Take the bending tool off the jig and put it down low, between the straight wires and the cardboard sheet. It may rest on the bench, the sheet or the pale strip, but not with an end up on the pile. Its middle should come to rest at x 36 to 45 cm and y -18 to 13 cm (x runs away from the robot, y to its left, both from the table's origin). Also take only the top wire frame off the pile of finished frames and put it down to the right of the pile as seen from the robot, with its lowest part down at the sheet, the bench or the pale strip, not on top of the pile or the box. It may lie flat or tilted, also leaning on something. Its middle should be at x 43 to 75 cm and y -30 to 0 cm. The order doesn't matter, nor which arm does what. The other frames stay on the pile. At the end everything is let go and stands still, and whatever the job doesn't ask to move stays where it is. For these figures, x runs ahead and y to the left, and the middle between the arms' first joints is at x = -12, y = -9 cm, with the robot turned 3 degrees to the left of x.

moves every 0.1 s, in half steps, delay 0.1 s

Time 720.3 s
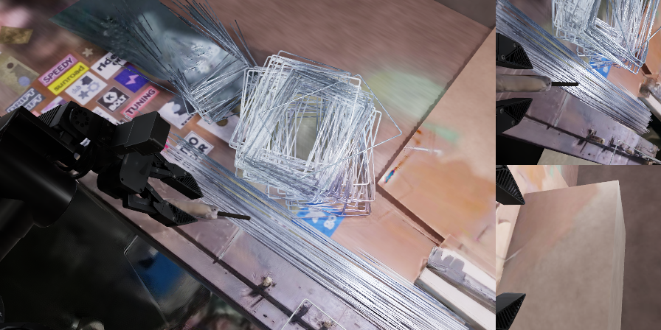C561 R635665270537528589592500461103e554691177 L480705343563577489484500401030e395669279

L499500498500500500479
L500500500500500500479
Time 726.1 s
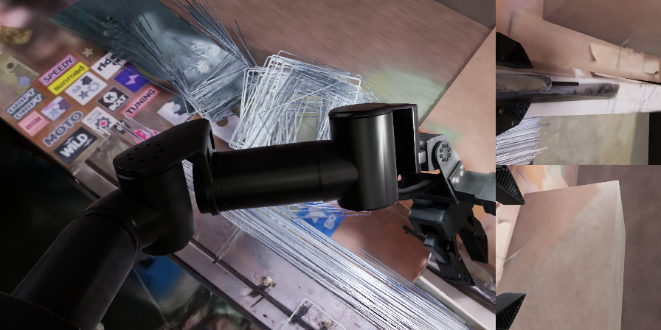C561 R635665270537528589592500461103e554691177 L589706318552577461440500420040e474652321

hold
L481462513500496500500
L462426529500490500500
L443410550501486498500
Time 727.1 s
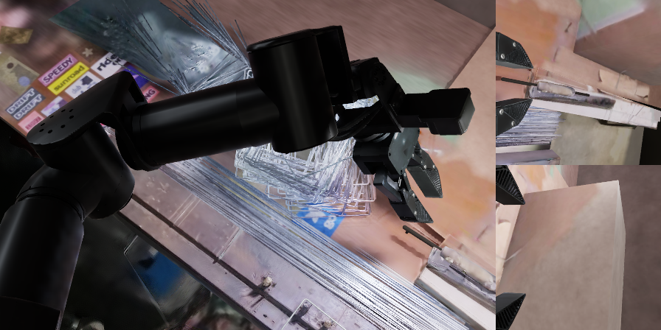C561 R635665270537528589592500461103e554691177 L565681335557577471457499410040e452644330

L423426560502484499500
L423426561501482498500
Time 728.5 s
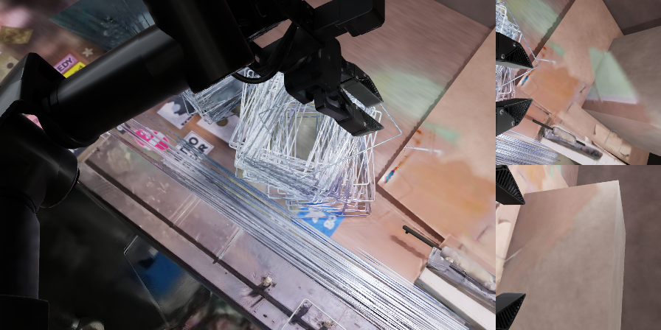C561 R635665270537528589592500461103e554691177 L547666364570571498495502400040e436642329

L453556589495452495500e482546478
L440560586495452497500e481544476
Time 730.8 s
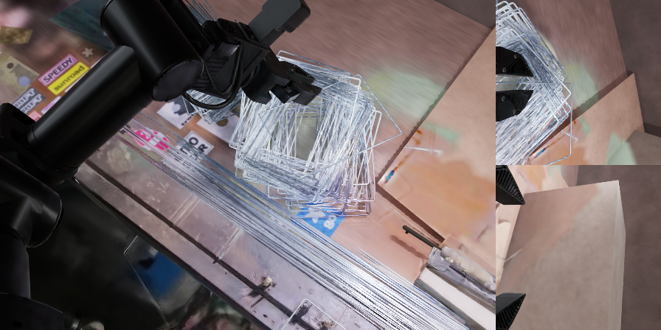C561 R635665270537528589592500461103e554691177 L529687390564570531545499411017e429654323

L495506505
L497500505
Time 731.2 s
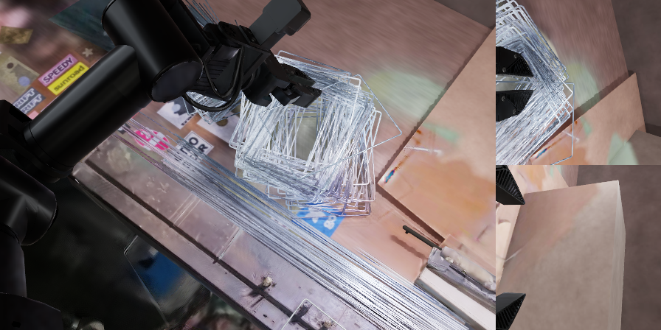C561 R635665270537528589592500461103e554691177 L529688391563571531545500411017e428653323

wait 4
L500498500500500500482
L500498500500500500482
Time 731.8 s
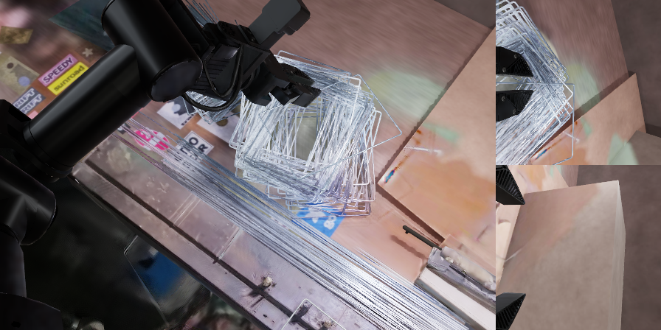C561 R635665270537528589592500461103e554691177 L528688391563571532545500411014e427653323

L500500500500500500489
hold
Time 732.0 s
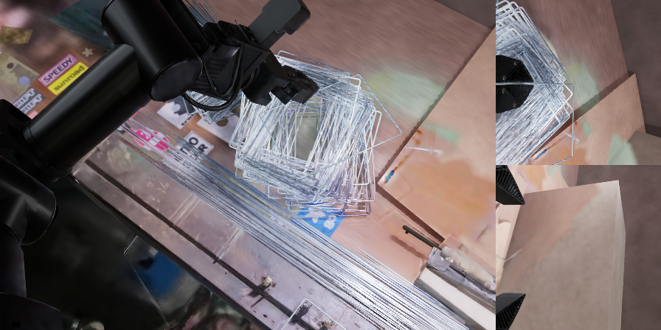C561 R635665270537528589592500461103e554691177 L528688391563571532545500411003e427652323

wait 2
L523464500
L546428502
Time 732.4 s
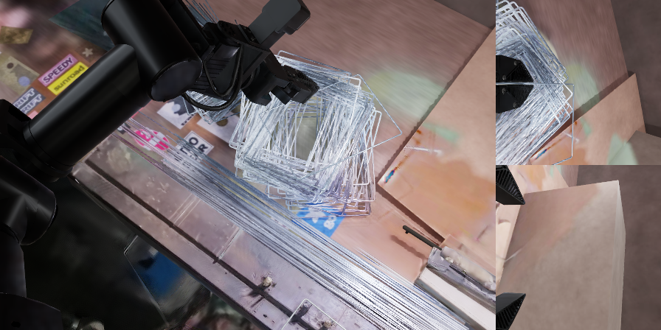C561 R635665270537528589592500461103e554691177 L528688391563571531545500411003e429652323

L582406505
L597408508
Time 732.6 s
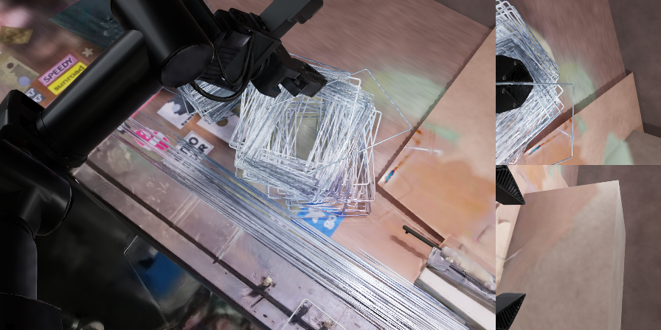C561 R635665270537528589592500461103e554691177 L531684391562572531545499411003e432651325

L606416503e592442530
L606414503e589430524
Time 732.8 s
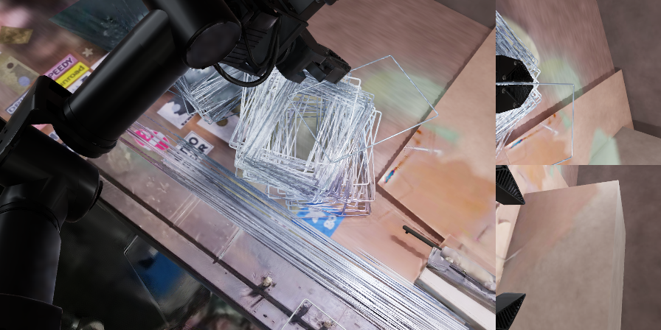C561 R635665270537528589592500461103e554691177 L542674391562572531545499411003e444646329

L562442507
L525468502
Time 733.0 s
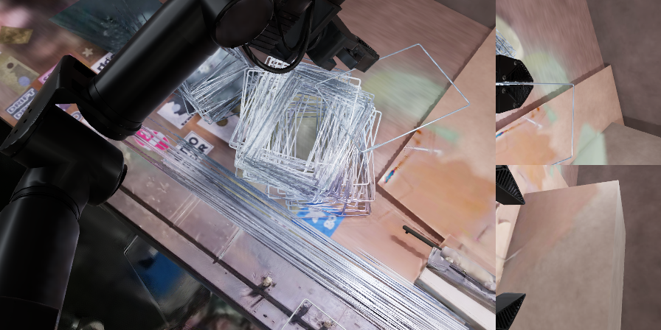C561 R635665270537528589592500461103e554691177 L551667392563571531545499411003e451640331

L502496501
hold
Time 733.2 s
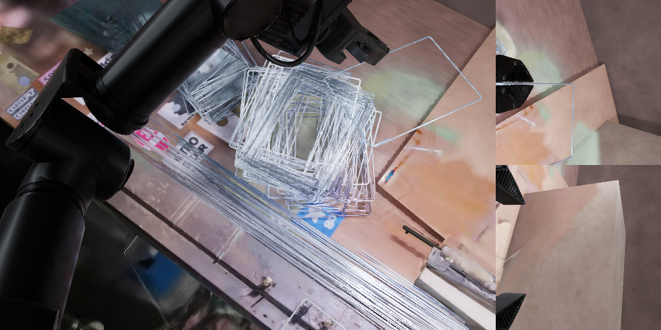C561 R635665270537528589592500461103e554691177 L553665392563571531545500411003e453639331

hold
L515508496e506502498
L551534491499498498497e526510495
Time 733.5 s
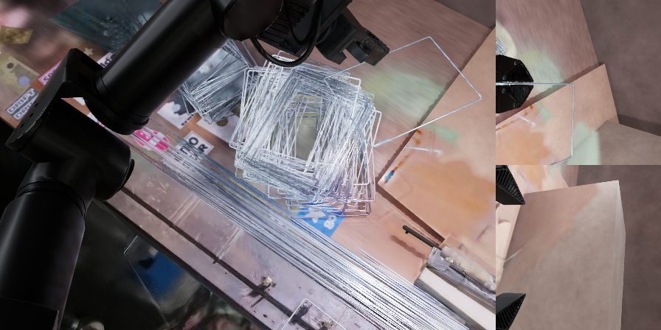C561 R635665270537528589592500461103e554691177 L553665392563571531545500411003e453639331

L596566481499496496497e549520489
L626600467497492497497e569528480
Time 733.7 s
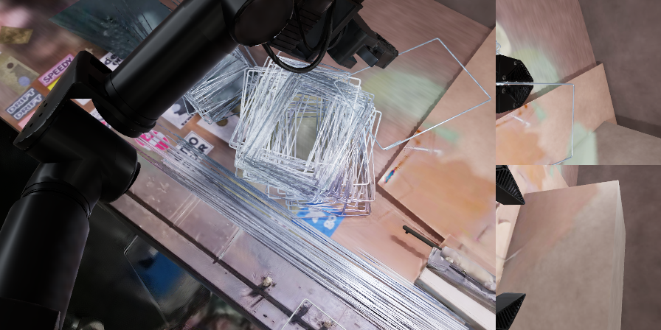C561 R635665270537528589592500461103e554691177 L557667392564570533546500411003e455639331

L633624455496486499497e582534472
L621634448496478501497e585536463
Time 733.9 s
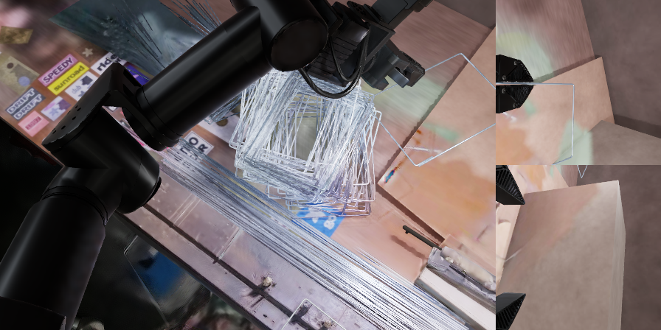C561 R635665270537528589592500461103e554691177 L569675391564568535549499413003e461641329

L598632448497474503497e583534460
L570620453497472505497e572528460
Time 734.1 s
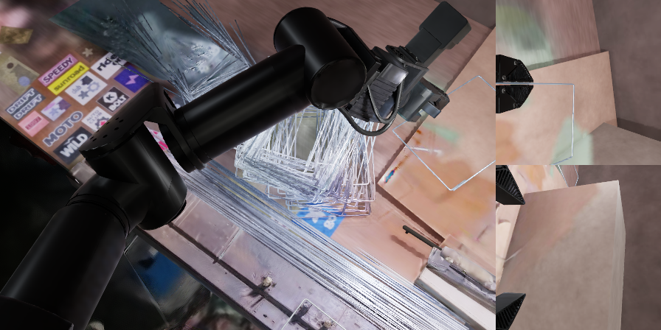C561 R635665270537528589592500461103e554691177 L584691386560568542559498419003e472645325

L542594464500476506497e557520464
L521558476500486506497e537512476
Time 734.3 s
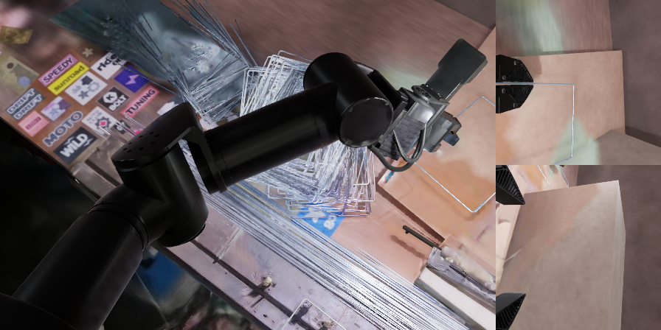C561 R635665270537528589592500461103e554691177 L589700383556569546565498424003e477648322

L507526488499494504497e516504490
L503506497
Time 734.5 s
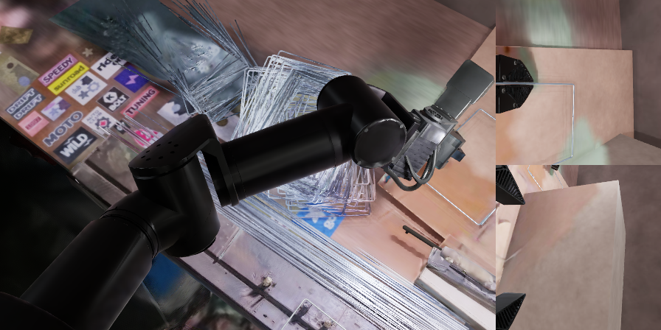C561 R635665270537528589592500461103e554691177 L591707380551571549570500428003e481649319

hold
L502496499
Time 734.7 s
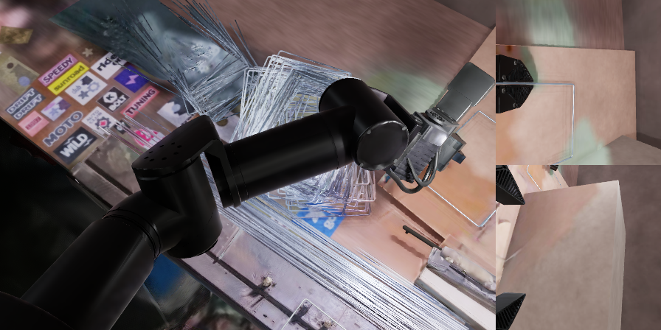C561 R635665270537528589592500461103e554691177 L591707380550571549570500429003e482649319

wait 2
L502502499
L500506500
L500508500
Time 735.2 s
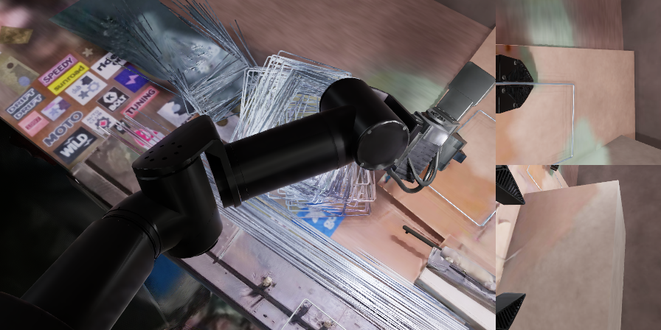C561 R635665270537528589592500461103e554691177 L591707380550571549570500429003e482649319

L500512500
L499512498
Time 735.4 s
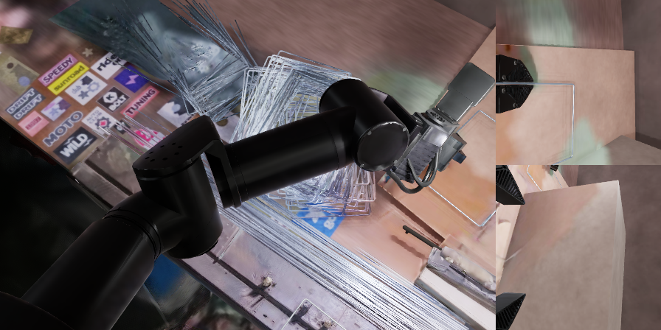C561 R635665270537528589592500461103e554691177 L591708380550571549570500429003e482649319

L499512496
L499512498
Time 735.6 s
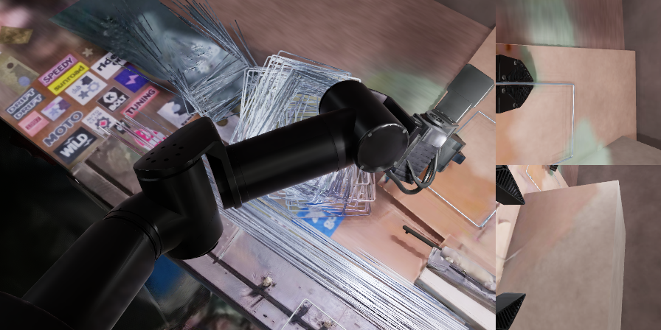C561 R635665270537528589592500461103e554691177 L591709380550571549570500429003e482649319

L499510498
L499506498
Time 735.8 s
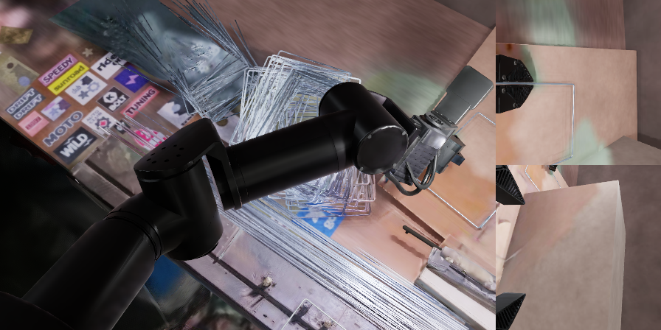C561 R635665270537528589592500461103e554691177 L591709380550571549570500429003e482650319

hold
hold
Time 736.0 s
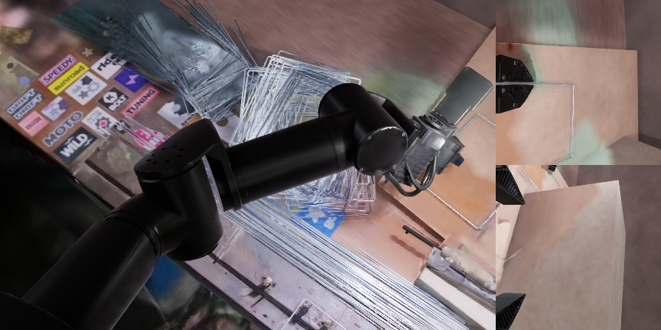C561 R635665270537528589592500461103e554691177 L591710380550571549570500429003e482650318

hold
L500502500500500500528
L500502500500500500528
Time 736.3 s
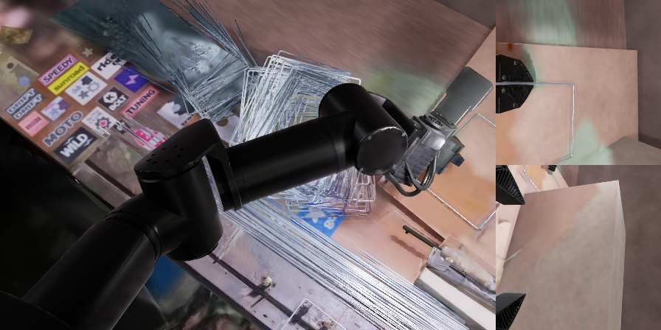C561 R635665270537528589592500461103e554691177 L591710380550571549570500429005e482650318

L500502500500500500523
L500502500500500500509
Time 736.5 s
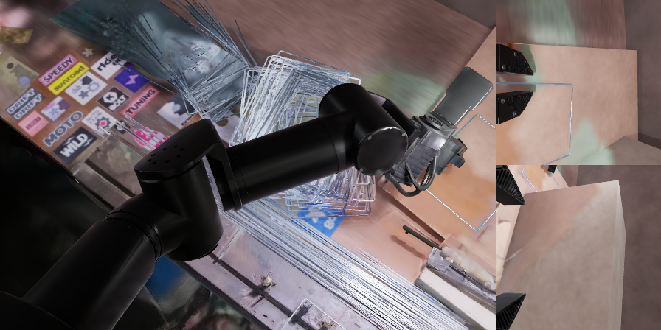C561 R635665270537528589592500461103e554691177 L591710380550571549570500429022e482650318

hold
hold
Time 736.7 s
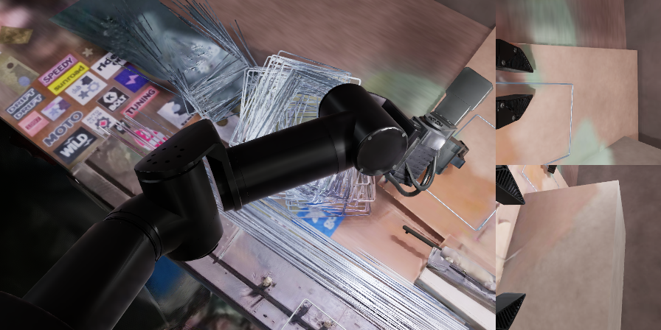C561 R635665270537528589592500461103e554691177 L591710380550571549570500429030e482650318

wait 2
L492460492
L484422486
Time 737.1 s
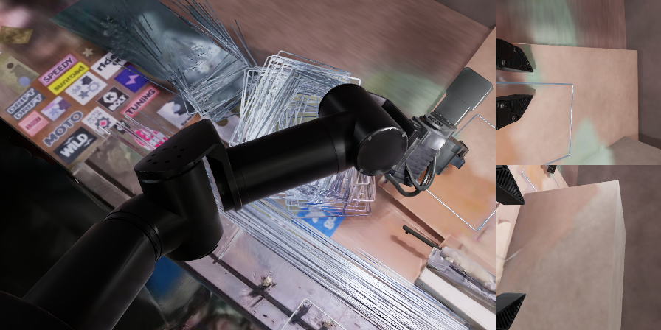C561 R635665270537528589592500461103e554691177 L591709379550571549570500429030e481650319

L477396483
L470398479
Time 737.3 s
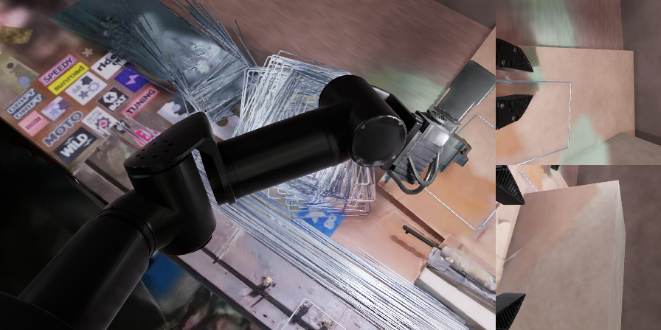C561 R635665270537528589592500461103e554691177 L589702377550572549570500429030e479649321

L480438487
L493478498
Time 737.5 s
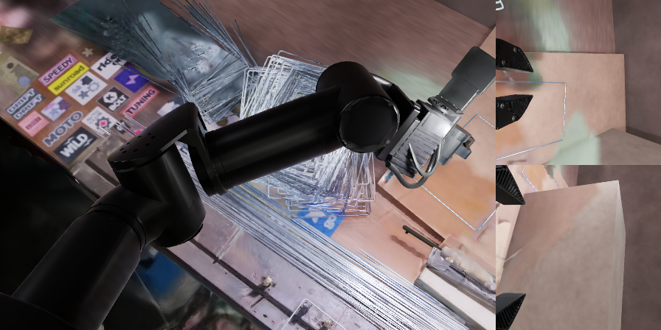C561 R635665270537528589592500461103e554691177 L587694375550571549570500429030e476648322

L496502501
hold
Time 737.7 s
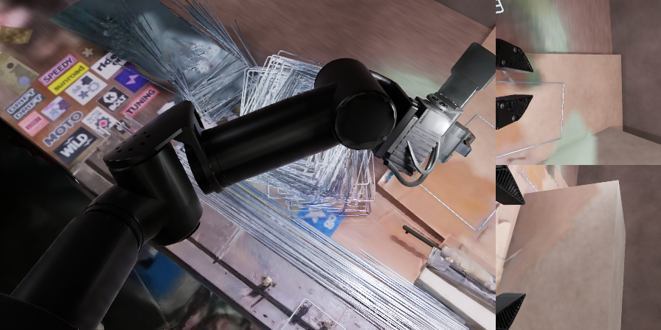C561 R635665270537528589592500461103e554691177 L586691375551571549570500429030e475648323

hold
hold
